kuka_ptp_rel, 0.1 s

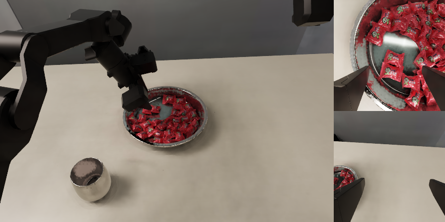R joints -1 70 77 -46 -1 0, 351 -286 309, 78 0 -63, -1 -100 -1, 86. L joints -20 141 127 -63 24 62, 471 34 61, 5 -45 -89, -100 -10 -1, 71. Camera 0 16 464, 71 -6 -70, -11 -99 -3

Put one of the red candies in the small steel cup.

L: PTP_REL {A1 -0.35, A2 0.67, A3 -0.04, A4 0.51, A5 -0.17, A6 -0.34}
L: GRIP(61.8)
